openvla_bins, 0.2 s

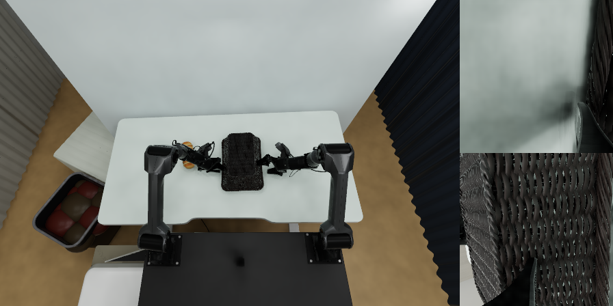R 163 66 1203, -78 18 60, 61 44 67, 92. L -47 77 1230, 71 34 61, 70 -34 -63, 23. Camera 1144, -1 -47 -88

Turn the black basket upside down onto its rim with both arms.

120 125 123 130 110 140 243 127 128 127 128 131 126 55
